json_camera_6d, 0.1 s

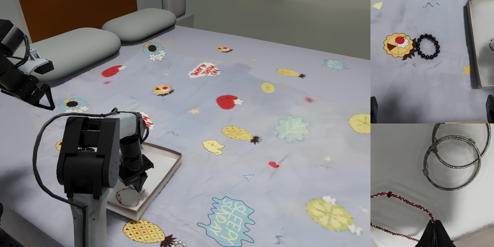R -147 198 891, 4 83 56, 79 -36 49, 2. L -418 -64 826, 25 51 82, 85 29 -44, 98. Camera 976, 0 -82 -57
{"right": {"position": [-0.147, 0.198, 0.891], "rotation": [-0.608, -0.427, 0.669, 0.793, -0.365, 0.488], "gripper": 0.002}, "left": {"position": [-0.418, -0.064, 0.826], "rotation": [0.464, -0.811, 0.358, 0.849, 0.291, -0.442], "gripper": 0.098}}

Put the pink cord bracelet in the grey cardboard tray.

{"right": {"position": [-0.143, 0.215, 0.900], "rotation": [-0.609, -0.401, 0.684, 0.792, -0.341, 0.506], "gripper": 0.000}, "left": {"position": [-0.418, -0.064, 0.826], "rotation": [0.464, -0.811, 0.357, 0.849, 0.290, -0.442], "gripper": 0.098}}
